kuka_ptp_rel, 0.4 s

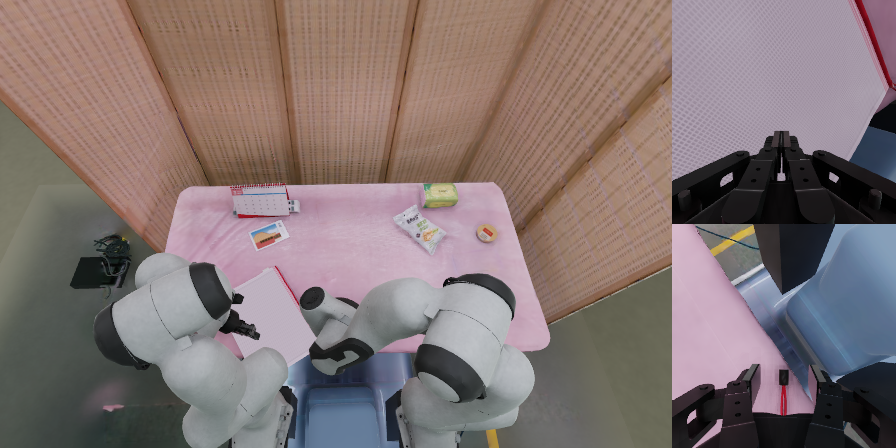R joints 0 4 55 -157 -6 144 138, 179 20 61, -15 -22 -96, -85 53 0, 43. L joints 45 7 -14 -165 -37 140 33, 220 302 25, -13 -55 -82, -17 -80 57, 1. Camera -92 34 1256, 52 0 -85, 2 -100 1

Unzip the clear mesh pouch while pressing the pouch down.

R: PTP_REL {A1 0.78, A2 6.01, A3 -2.97, A4 1.10, A5 -10.11, A6 1.90, A7 7.32}
L: PTP_REL {A1 -0.03, A2 0.27, A3 0.01, A4 0.07, A5 -0.08, A6 0.19, A7 0.11}
L: GRIP(0.1)
